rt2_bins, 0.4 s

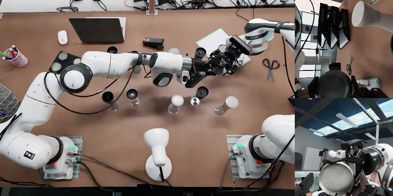R 373 -316 254, -68 66 33, 72 69 11, 89. L 365 -322 250, 1 -95 -32, -12 32 -94, 64. Camera -44 18 1044, 32 2 -95, -1 -100 -2

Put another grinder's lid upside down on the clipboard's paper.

0 128 128 128 128 128 129 164 127 128 129 129 128 128 186
